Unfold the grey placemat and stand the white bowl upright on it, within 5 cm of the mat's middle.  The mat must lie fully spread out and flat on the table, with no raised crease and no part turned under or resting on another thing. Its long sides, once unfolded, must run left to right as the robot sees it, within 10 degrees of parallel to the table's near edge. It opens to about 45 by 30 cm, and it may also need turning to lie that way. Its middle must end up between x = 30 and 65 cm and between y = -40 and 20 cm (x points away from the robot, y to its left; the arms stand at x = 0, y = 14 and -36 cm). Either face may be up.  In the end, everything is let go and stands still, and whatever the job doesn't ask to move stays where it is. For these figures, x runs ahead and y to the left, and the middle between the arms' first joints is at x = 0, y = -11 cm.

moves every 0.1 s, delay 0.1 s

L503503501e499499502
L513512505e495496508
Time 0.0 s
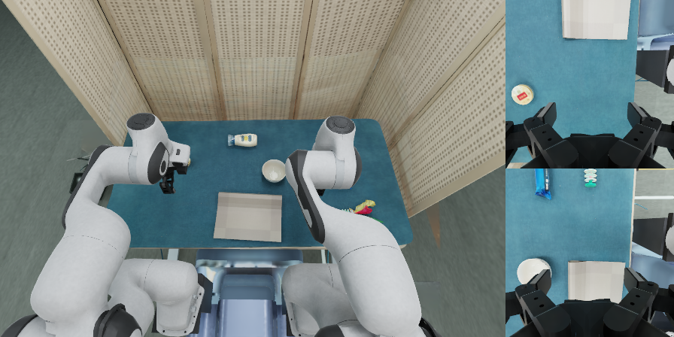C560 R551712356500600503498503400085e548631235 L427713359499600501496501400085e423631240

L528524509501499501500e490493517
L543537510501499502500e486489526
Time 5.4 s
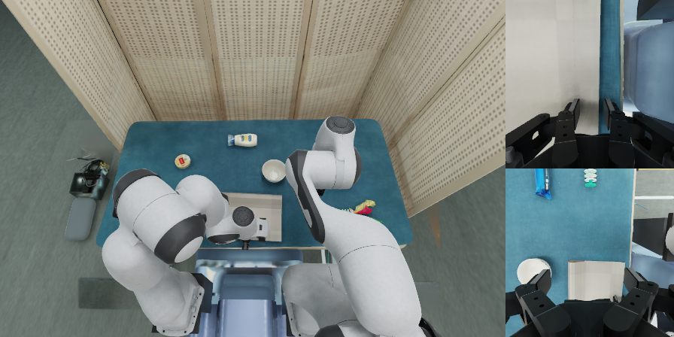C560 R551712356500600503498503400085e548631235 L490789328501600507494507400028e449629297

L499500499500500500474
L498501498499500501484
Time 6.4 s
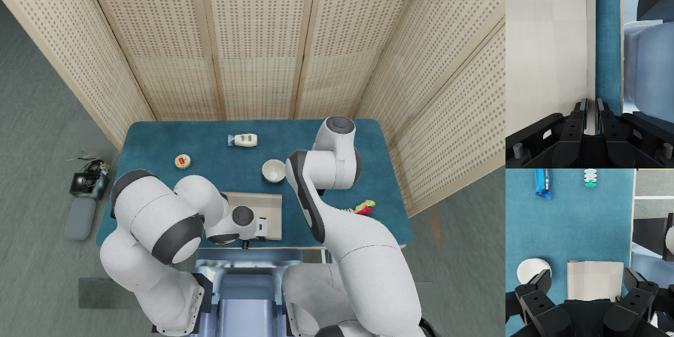C560 R551712356500600503498503400085e548631235 L490788328501600507494507400011e448629297

L485482499497500501490
L471463500495500501490
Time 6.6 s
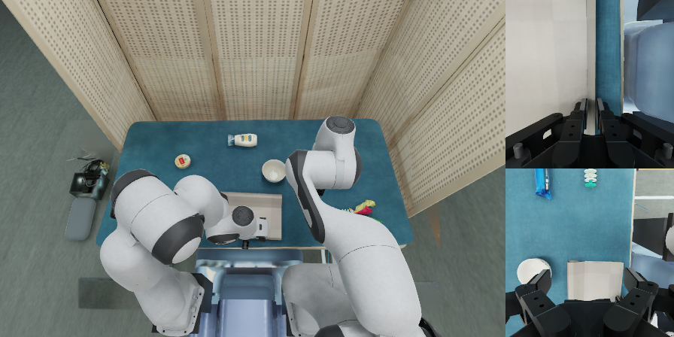C560 R551712356500600503498503400085e548631235 L490788328501600506494506400011e447628295

L465448503495496501490e435478432
L470446502495493501490e434486429
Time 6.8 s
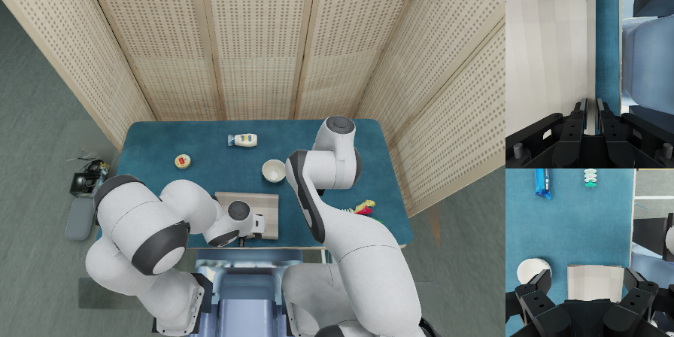C560 R551712356500600503498503400085e548631235 L482778330500600503497503400011e434624284

L484456501497489500490
L493468506499484500490
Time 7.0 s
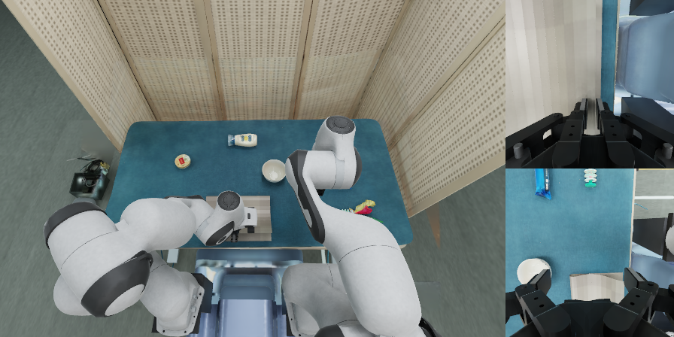C560 R551712356500600503498503400085e548631235 L478770330500600500502500400011e425623274

L495471506500482500490
L495466506500481500490
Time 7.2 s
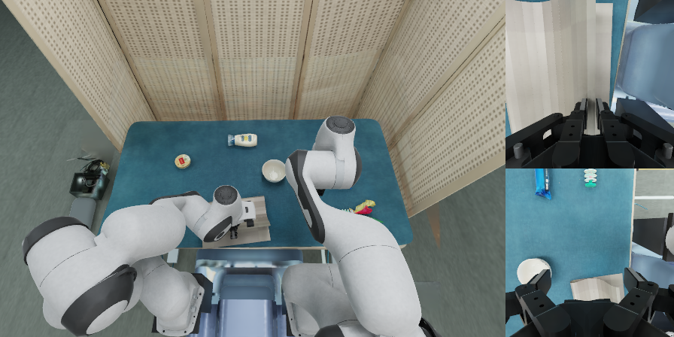C560 R551712356500600503498503400085e548631235 L477762331500600500519500402011e418624265

L495465506500481501490
L496467507500482501490
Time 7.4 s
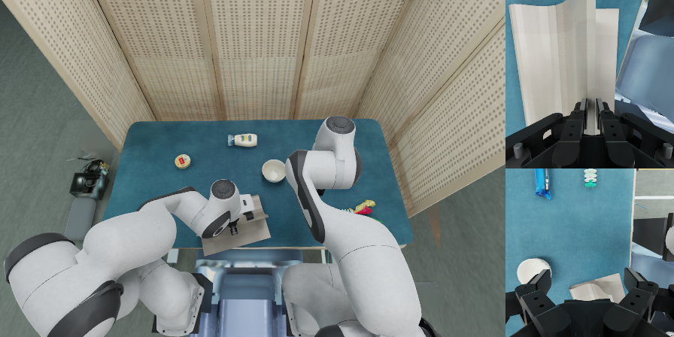C560 R551712356500600503498503400085e548631235 L476757332500600500530500404011e414625260

L498467510500482500490
L499465511500482500490
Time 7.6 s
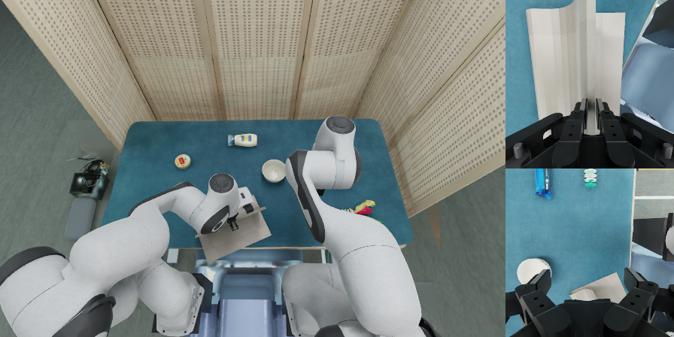C560 R551712356500600503498503400085e548631235 L475750334500600500543500409011e412626255

L499465512500482501490
L501466514500482501490
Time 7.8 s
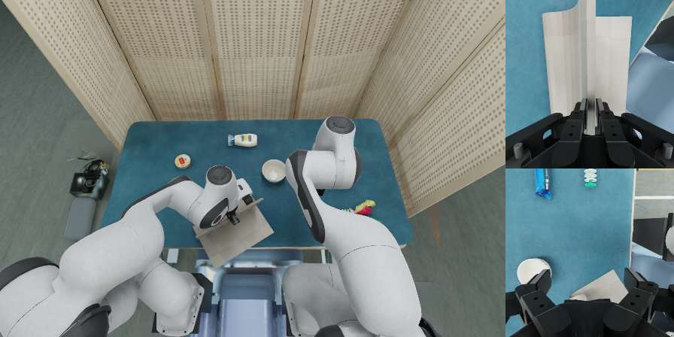C560 R551712356500600503498503400085e548631235 L475743337500600500555500416011e411627252

L503469514500482500490
L503470515500482500490
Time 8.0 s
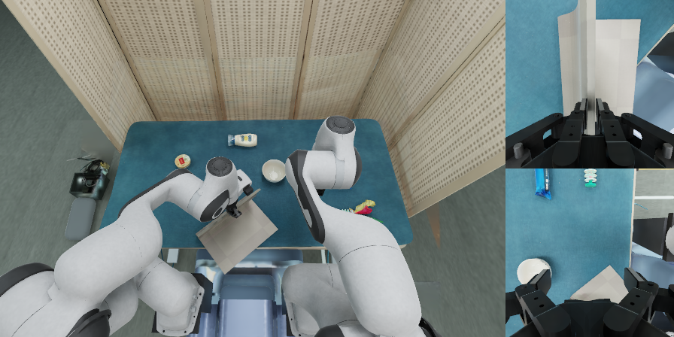C560 R551712356500600503498503400085e548631235 L476736340500600500566500425011e411628250

L504471515500482500490
L506470517499481500490
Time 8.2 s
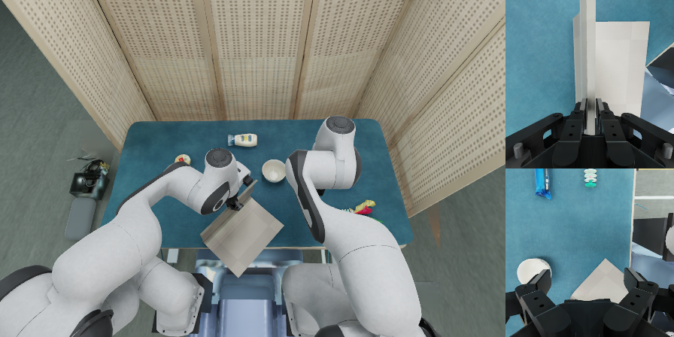C560 R551712356500600503498503400085e548631235 L476730343500600500576500435011e413628249

L507470519499481500490
L507470520500482501490
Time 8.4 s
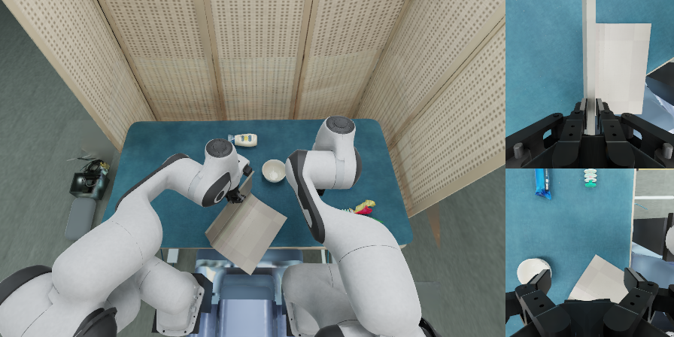C560 R551712356500600503498503400085e548631235 L478723348501600499586499449011e416627251

L508470520500482501490
L508470520500482501490
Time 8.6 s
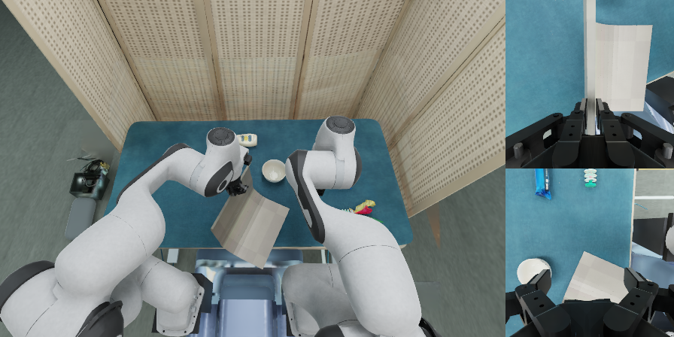C560 R551712356500600503498503400085e548631235 L479717352500600500592500462011e418626253

L508469522500482500490
L508469521500481500490
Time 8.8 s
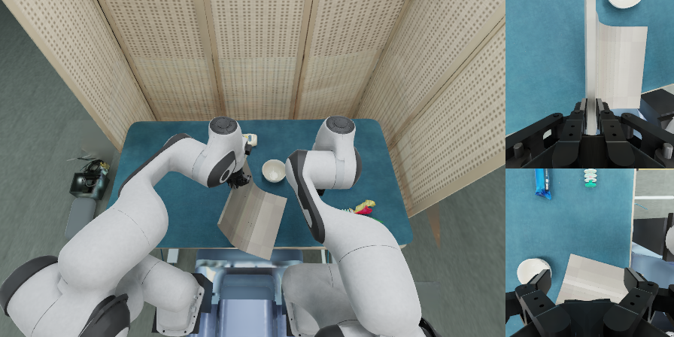C560 R551712356500600503498503400085e548631235 L481711357501600500597499475011e420625255

L508469520499481501490
L508470521499482501490
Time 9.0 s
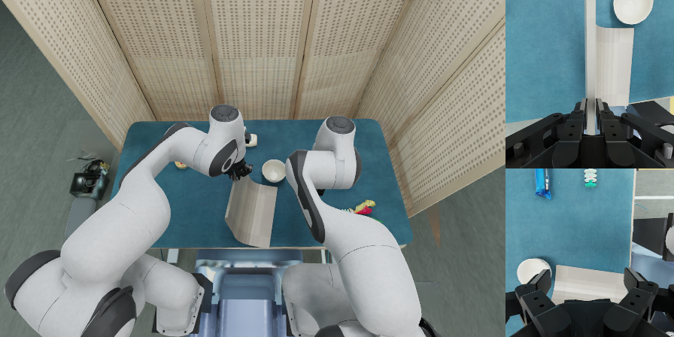C560 R551712356500600503498503400085e548631235 L482706360501600500599499486011e422625257

L505481513500490501490
L500494503
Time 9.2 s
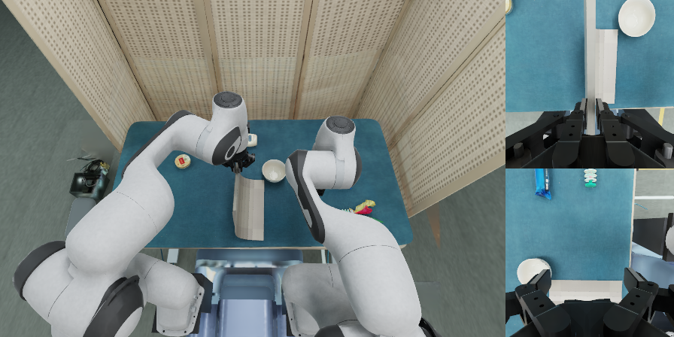C560 R551712356500600503498503400085e548631235 L484701365500600499600500497011e424624261

L499501496
hold
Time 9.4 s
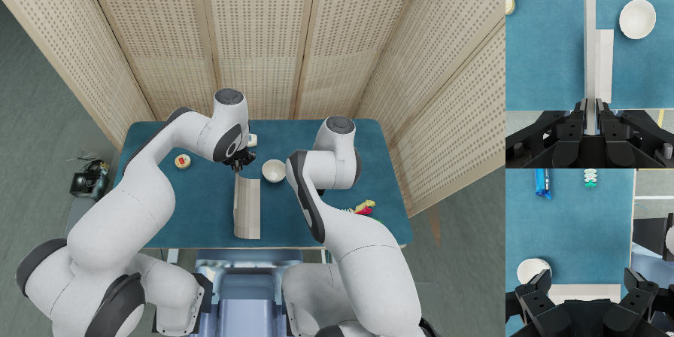C560 R551712356500600503498503400085e548631235 L484701364500600499600500498011e425624261

L500497500
L500498500
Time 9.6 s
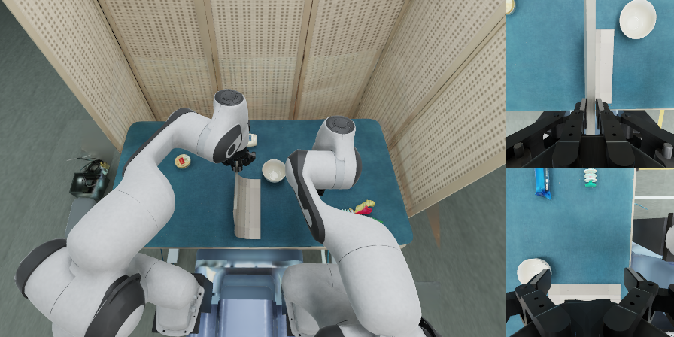C560 R551712356500600503498503400085e548631235 L484700365500600499600500498011e425624261

hold
hold
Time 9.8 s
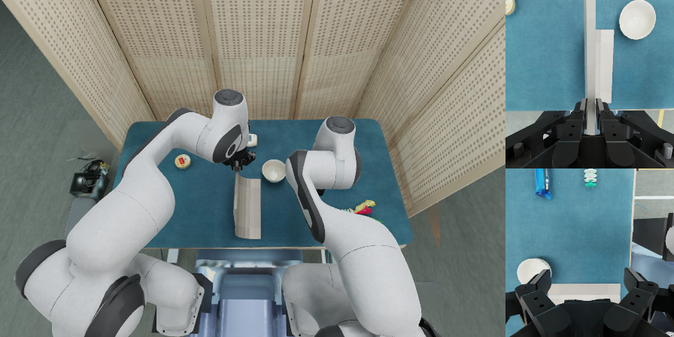C560 R551712356500600503498503400085e548631235 L484700365500600500600500498011e425624261

hold
L488509500
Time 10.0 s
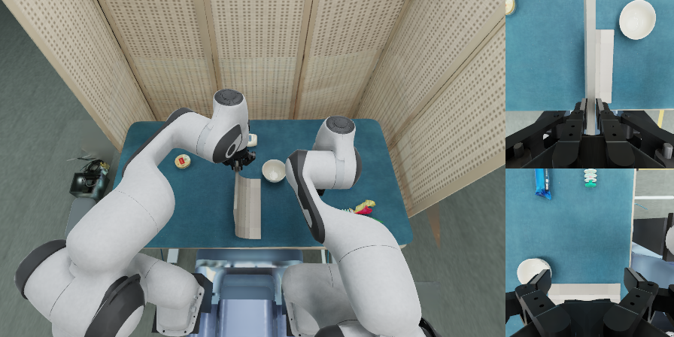C560 R551712356500600503498503400085e548631235 L484700365500600500600500498011e425624261

L477518500
L469525500
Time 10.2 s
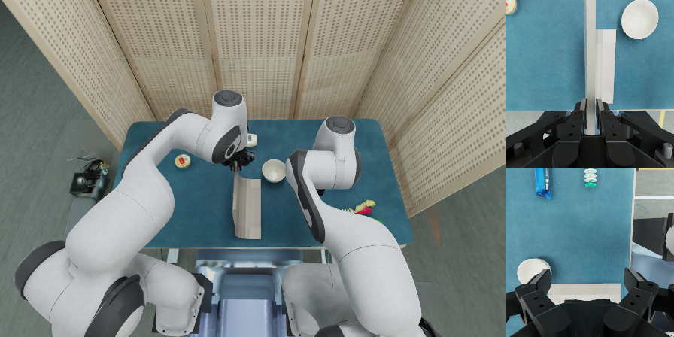C560 R551712356500600503498503400085e548631235 L481702364499600499600501498011e424624260

L480517501
L482515500
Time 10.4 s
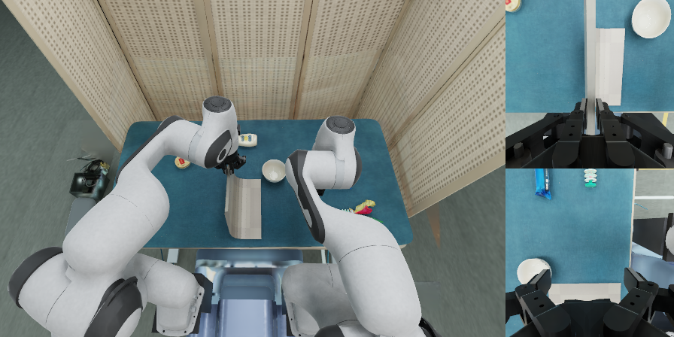C560 R551712356500600503498503400085e548631235 L474708365500600499600500498011e423624258

L478518501
L470524500
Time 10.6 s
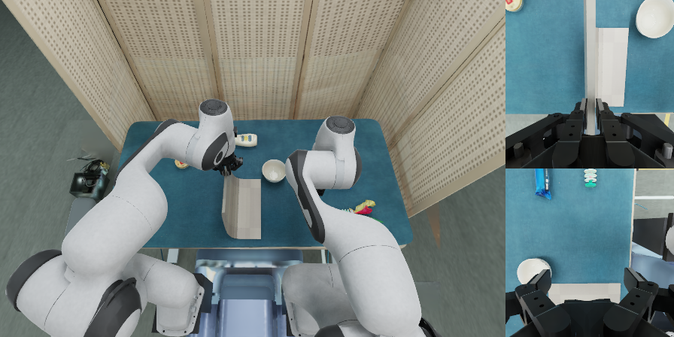C560 R551712356500600503498503400085e548631235 L472710365499600499600501498011e423625257

L480517501
L483515500
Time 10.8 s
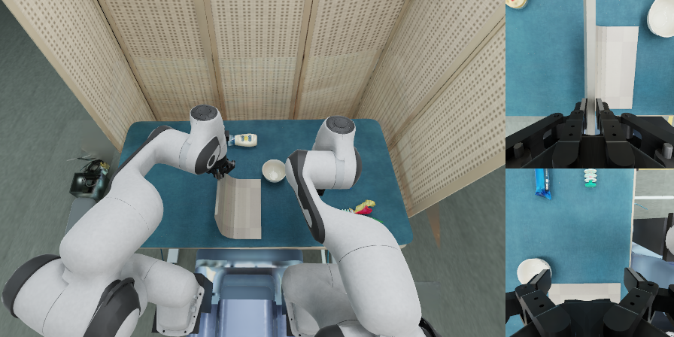C560 R551712356500600503498503400085e548631235 L465715365500600499600500498011e422625256

L478518501
L469525500
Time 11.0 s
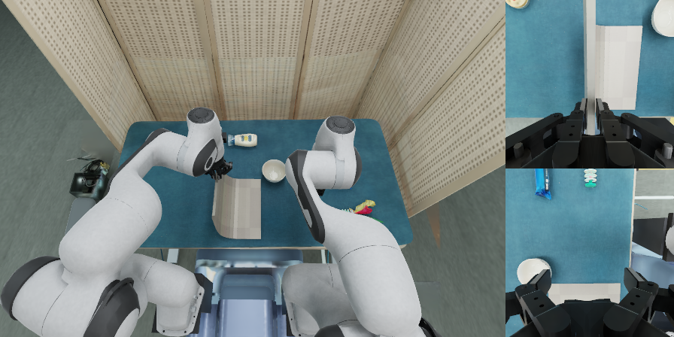C560 R551712356500600503498503400085e548631235 L463717365499600499600501498011e422625256

L479517501
L483514500
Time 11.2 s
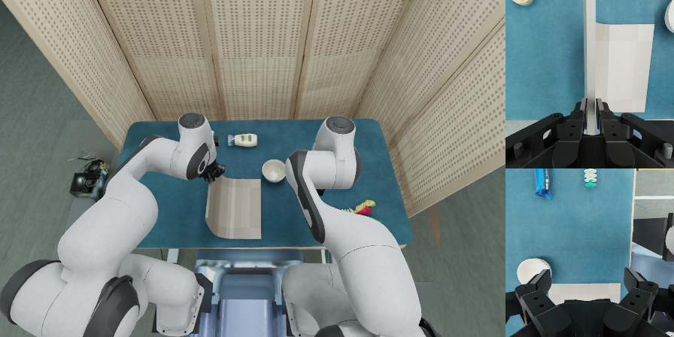C560 R551712356500600503498503400085e548631235 L456722365500600499600500498011e421625256

L478517500
L469524500
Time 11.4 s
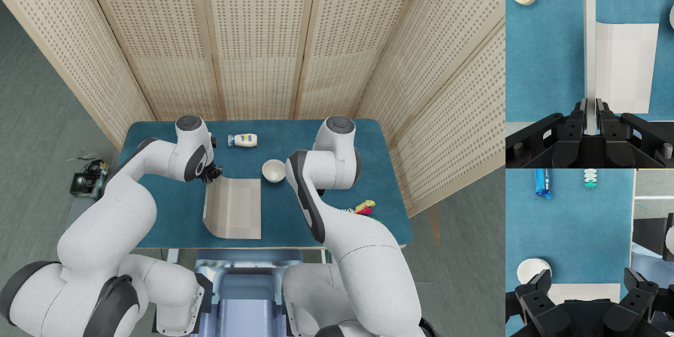C560 R551712356500600503498503400085e548631235 L453725365499600499600501498011e421625256

L479517501
L483515501
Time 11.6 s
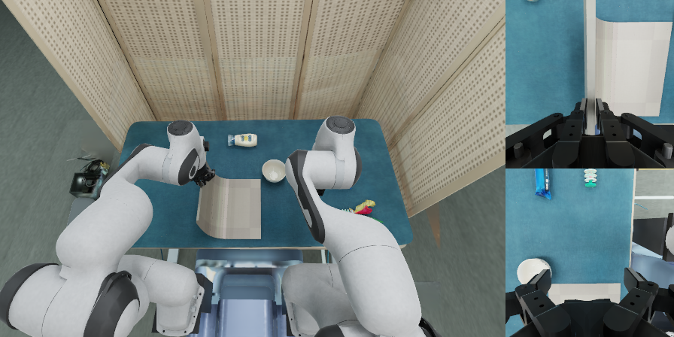C560 R551712356500600503498503400085e548631235 L447730365500600499600500498011e421625256

L479519501
L470526501
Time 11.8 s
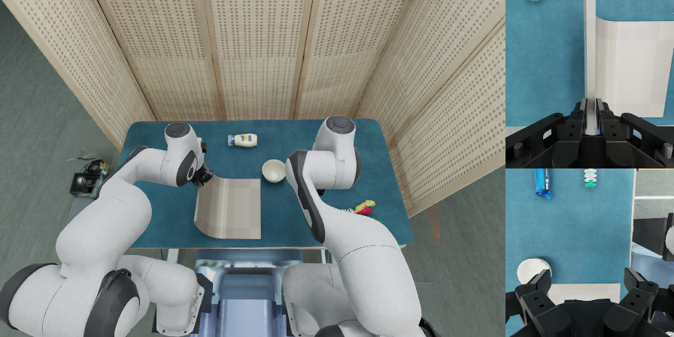C560 R551712356500600503498503400085e548631235 L444732365499600500600501498011e421625256

L479518501
L482515501
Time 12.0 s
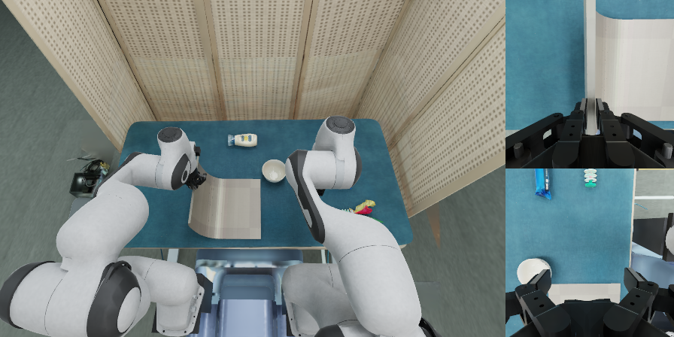C560 R551712356500600503498503400085e548631235 L438737365500600499600500498011e421625258

L478517501
L470525501
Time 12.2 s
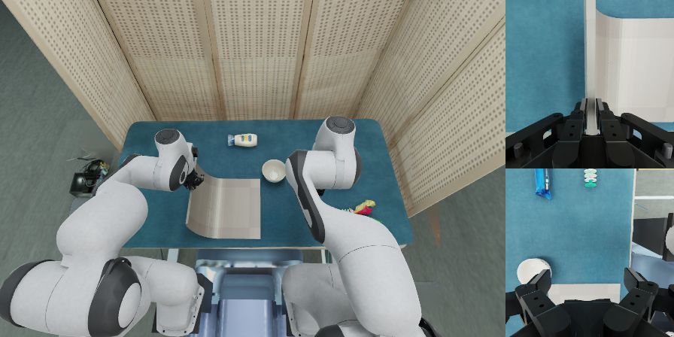C560 R551712356500600503498503400085e548631235 L433741365500600500600500498011e421624260

L480518501
L482516501
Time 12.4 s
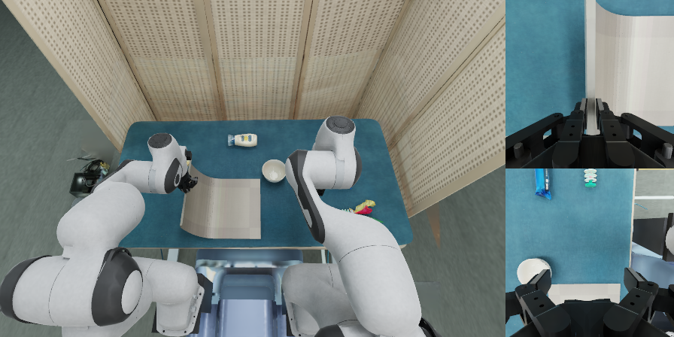C560 R551712356500600503498503400085e548631235 L427746365500600499600500498011e421624263

L478518501
L469525500
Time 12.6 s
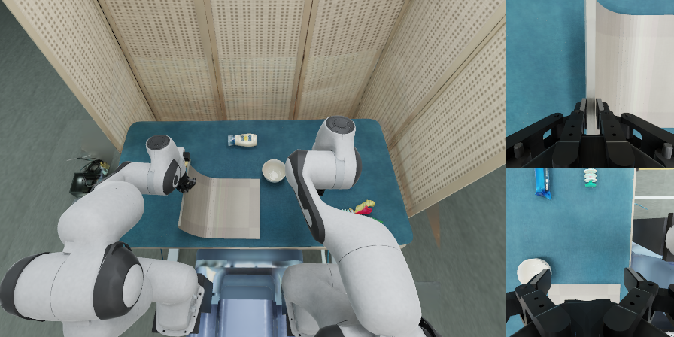C560 R551712356500600503498503400085e548631235 L423749366500600500600500498011e421623266

L479518501
L482515501
